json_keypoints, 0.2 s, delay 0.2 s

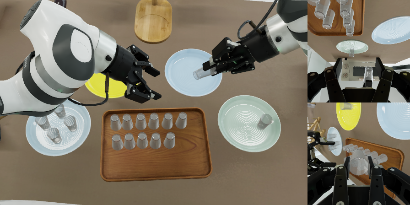R 457 -129 197, -7 73 -68, 9 -68 -73, 33. L 412 6 173, 6 -70 -71, 100 9 -1, 68. Camera -16 3 850, 49 1 -87, 6 -100 2
{"right": {"points": [465.0, -216.1, 279.3, 454.2, -110.8, 216.8, 459.2, -146.9, 177.8]}, "left": {"points": [404.6, 89.9, 258.8, 455.2, 9.7, 173.2, 367.9, 1.9, 173.8]}}

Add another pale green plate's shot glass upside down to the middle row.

{"right": {"points": [484.4, -163.7, 250.9, 473.9, -52.9, 204.7, 474.9, -62.2, 186.7]}, "left": {"points": [445.7, 152.5, 255.1, 498.7, 53.0, 194.9, 411.2, 45.2, 195.0]}}
